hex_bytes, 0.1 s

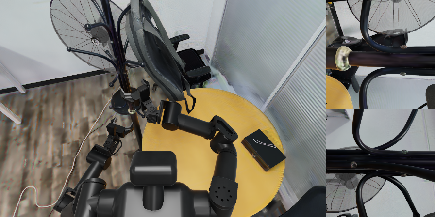R -178 752 656, -53 -6 84, 85 0 53, 107. L -260 1082 644, 33 9 94, 94 0 -33, 107. Camera 1334, -2 83 55, 100 2 0

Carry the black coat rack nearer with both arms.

7F57F68457F97F17F80F080280C84180080080015A
